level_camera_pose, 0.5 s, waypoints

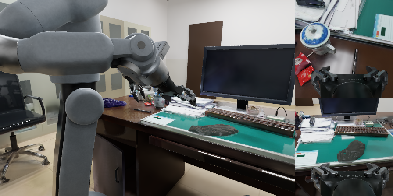R 132 157 642, 55 59 60, 73 1 -68, 102. L -33 263 1143, 45 88 -17, -38 2 -92, 101. Camera 313, 0 21 98, 100 0 0
R533539411555559560573501432102 L492566536545588483462502408101

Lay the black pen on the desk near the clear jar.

L492568529535591476445500417102
